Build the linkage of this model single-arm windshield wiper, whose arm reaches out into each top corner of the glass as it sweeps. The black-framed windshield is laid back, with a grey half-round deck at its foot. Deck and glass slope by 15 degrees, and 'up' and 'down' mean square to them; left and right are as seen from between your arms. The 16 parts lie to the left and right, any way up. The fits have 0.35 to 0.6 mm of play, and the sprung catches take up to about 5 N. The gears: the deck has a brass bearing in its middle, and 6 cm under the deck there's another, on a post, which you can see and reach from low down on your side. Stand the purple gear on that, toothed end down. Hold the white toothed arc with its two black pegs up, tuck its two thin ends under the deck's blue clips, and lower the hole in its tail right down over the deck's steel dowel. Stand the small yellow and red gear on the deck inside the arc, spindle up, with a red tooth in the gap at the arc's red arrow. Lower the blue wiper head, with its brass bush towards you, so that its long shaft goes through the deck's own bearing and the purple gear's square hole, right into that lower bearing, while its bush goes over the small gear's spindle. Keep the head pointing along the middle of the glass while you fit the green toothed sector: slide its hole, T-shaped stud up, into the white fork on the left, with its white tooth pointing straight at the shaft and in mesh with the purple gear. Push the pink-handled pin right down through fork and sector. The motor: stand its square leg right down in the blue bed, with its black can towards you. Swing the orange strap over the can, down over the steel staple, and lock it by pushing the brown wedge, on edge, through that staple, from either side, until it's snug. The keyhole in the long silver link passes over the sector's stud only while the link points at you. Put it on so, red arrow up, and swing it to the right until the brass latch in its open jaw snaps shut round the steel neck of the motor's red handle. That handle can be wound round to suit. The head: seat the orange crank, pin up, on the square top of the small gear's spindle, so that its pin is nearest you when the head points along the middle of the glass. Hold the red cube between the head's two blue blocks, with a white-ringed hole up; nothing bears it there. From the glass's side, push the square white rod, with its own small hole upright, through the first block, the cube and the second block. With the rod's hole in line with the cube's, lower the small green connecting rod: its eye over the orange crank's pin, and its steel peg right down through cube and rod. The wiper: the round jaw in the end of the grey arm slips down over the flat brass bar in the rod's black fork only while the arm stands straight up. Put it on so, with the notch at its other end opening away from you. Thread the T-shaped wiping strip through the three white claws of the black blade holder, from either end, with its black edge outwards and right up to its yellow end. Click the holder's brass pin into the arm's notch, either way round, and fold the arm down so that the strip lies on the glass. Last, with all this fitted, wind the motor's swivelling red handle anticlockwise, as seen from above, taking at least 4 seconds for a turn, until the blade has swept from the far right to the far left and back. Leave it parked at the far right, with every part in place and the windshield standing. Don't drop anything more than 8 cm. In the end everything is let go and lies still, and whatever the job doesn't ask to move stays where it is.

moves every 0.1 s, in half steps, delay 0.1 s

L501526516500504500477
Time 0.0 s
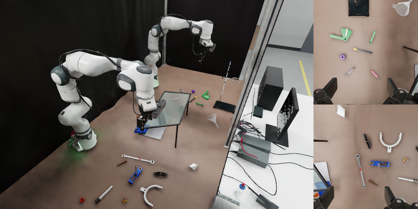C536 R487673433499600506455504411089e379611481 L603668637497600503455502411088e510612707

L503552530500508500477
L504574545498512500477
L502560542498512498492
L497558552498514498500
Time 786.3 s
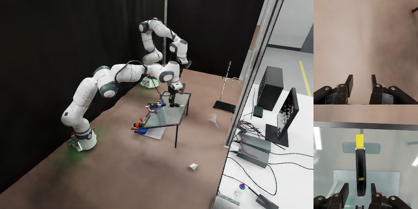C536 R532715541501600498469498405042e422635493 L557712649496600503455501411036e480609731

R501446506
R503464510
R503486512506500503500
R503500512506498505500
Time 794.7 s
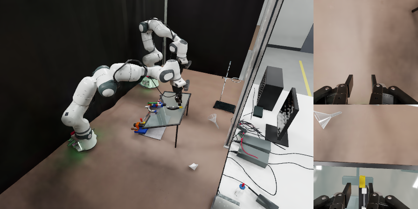C536 R548708534523597491470498405034e421635494 L557712649496600503455501411036e480609731

R503500490
R503500492
R500500496
hold
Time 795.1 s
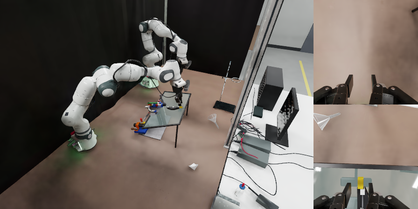C536 R548708533523597490469498405034e421634494 L557712649496600503455501411036e480609731

hold
hold
hold
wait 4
R506512499
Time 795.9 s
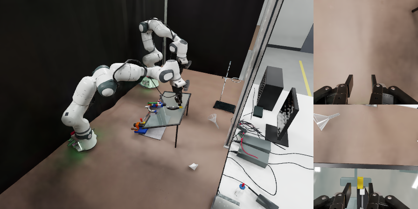C536 R548708533524597489469497405034e421634494 L557712649496600503455501411036e480609731

R510520497
R512526497
R512526499
R514528503
R514528503
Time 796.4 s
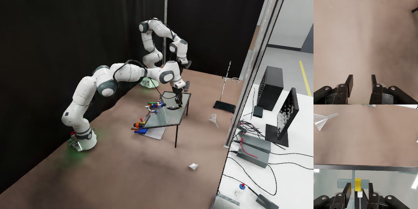C536 R549710531524596489469496405034e421634494 L557712649496600503455501411036e480609731

R514526505
R514526505
R514526505
R514524505
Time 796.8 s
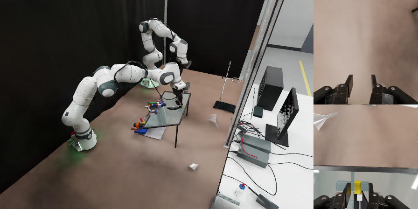C536 R549713531524596489469496405034e422635494 L557712649496600503455501411036e480609731

R512520505
R510516505
R510512505
R509510507
